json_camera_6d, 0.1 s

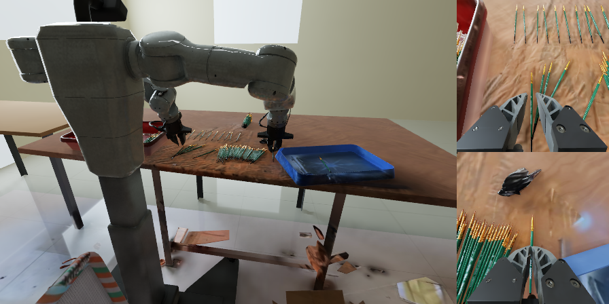R 203 -3 1006, 6 72 69, 99 7 -15, 4. L -224 -38 1027, 9 64 77, 98 7 -17, 15. Camera 416, 0 -91 -40
{"right": {"position": [0.203, -0.003, 1.006], "rotation": [0.156, -0.691, 0.706, 0.986, 0.067, -0.153], "gripper": 0.004}, "left": {"position": [-0.224, -0.038, 1.027], "rotation": [0.167, -0.767, 0.619, 0.982, 0.074, -0.172], "gripper": 0.015}}

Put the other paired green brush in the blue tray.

{"right": {"position": [0.201, -0.011, 1.000], "rotation": [0.158, -0.685, 0.712, 0.986, 0.068, -0.153], "gripper": 0.000}, "left": {"position": [-0.224, -0.038, 1.027], "rotation": [0.167, -0.767, 0.620, 0.982, 0.074, -0.173], "gripper": 0.014}}
